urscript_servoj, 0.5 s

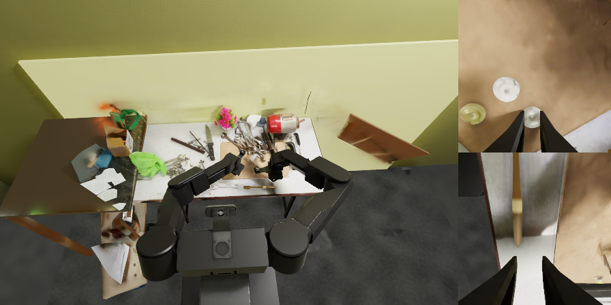R joints -72 45 94 -79 -57 50 60, 445 -263 78, 0 0 -100, 100 -1 0, 25. L joints 57 2 -78 52 59 17 -69, 529 -67 19, 16 -10 -98, -60 -80 -1, 15. Camera -195 -30 1263, 57 0 -82, -4 -100 -2
servoj([-1.2551, 0.7882, 1.6373, -1.3731, -0.9923, 0.8664, 1.0517]) # right
rq_move(191) # right
servoj([1.0022, 0.0291, -1.3651, 0.9160, 1.0335, 0.2963, -1.1966]) # left
rq_move(218) # left

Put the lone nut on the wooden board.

servoj([1.0052, 0.0292, -1.3651, 0.9159, 1.0364, 0.2952, -1.1962]) # left
rq_move(172) # left
